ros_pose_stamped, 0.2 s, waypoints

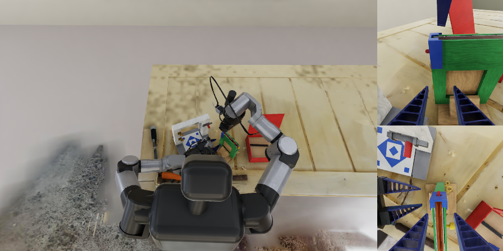R 470 -173 208, 14 12 -98, 61 -79 -1, 41. L 437 -127 120, 61 -77 -21, -79 -62 -1, 39. Camera -134 11 1269, 51 3 -86, 2 -100 -2
right_pose: {position: {x: 0.4699, y: -0.1730, z: 0.2079}, orientation: {x: -0.942, y: -0.322, z: -0.083, w: 0.033}}
right_gripper: {position: 0.0406}
left_pose: {position: {x: 0.4374, y: -0.1271, z: 0.1199}, orientation: {x: 0.697, y: -0.344, z: 0.568, w: 0.270}}
left_gripper: {position: 0.0393}

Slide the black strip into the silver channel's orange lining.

right_pose: {position: {x: 0.4684, y: -0.1852, z: 0.2113}, orientation: {x: -0.936, y: -0.343, z: -0.075, w: 0.030}}
right_gripper: {position: 0.0302}
left_pose: {position: {x: 0.4374, y: -0.1271, z: 0.1199}, orientation: {x: 0.698, y: -0.344, z: 0.568, w: 0.270}}
left_gripper: {position: 0.0404}
